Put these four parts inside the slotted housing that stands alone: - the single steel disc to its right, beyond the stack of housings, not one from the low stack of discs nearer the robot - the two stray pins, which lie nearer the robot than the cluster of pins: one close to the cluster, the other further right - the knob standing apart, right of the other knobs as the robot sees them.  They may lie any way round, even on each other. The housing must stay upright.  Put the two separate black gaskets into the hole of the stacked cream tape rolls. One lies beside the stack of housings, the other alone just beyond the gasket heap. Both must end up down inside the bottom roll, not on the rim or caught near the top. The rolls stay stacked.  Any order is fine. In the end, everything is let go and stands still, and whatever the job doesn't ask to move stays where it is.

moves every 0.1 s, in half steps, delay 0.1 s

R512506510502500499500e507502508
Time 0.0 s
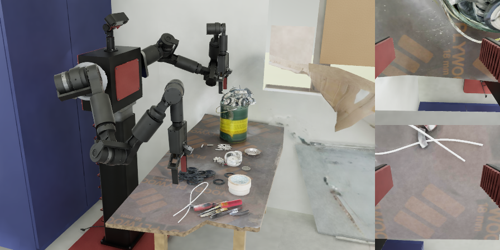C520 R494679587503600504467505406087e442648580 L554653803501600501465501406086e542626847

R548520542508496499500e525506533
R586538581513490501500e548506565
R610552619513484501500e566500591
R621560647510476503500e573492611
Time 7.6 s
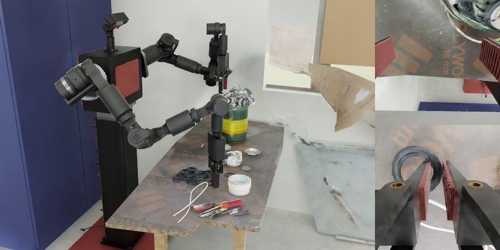C520 R530702618499600499532500405013e461641601 L554653803501600501465501406086e542626847

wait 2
R504488500e507494502
R511464500e518480502
R513456501e520476503
R509476501e511486502
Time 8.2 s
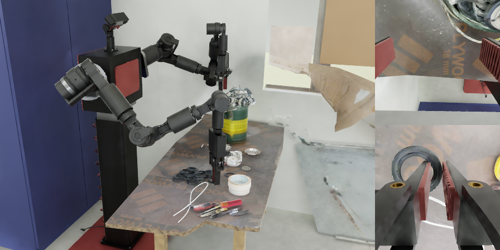C520 R532696619500600500531500405013e462639601 L554653803501600501465501406086e542626847

R503494501
hold
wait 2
R509498501499498498490e504496505
R533494503497494497490e518482515
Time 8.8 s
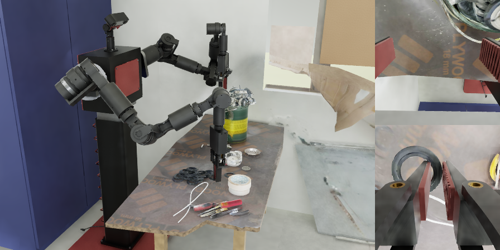C520 R533695619500600500531500405013e465637603 L554653803501600501465501406086e542626847

R560490507497488497490e534462528
R579482511494482496490e542446540
R585478511492480495490e545438545
R579478511490480495490e541434547
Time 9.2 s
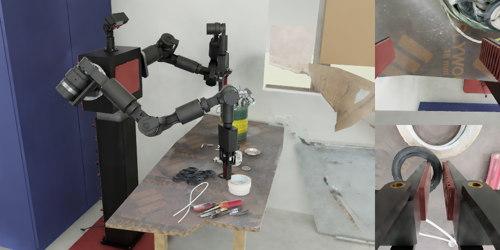C520 R549692620503600495545494411012e472627610 L554653803501600501465501406086e542626847

R567476509490480495490e536438544
R552478508490482497490e526448535
R530484506493490498490e515464522
R512492504e505486509
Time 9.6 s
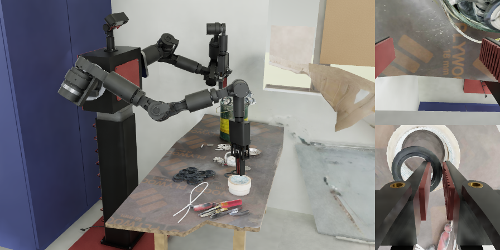C520 R558689621506599489553488416012e477618615 L554653803501600501465501406086e542626847

hold
hold
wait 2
R502514499e498504501
R504540499e496512501
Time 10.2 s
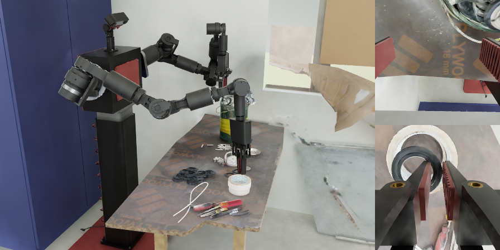C520 R559689621507599489554487416012e477618616 L554653803501600501465501406086e542626847

R502546499e495516504
R498526501e496510501
R498506501
hold
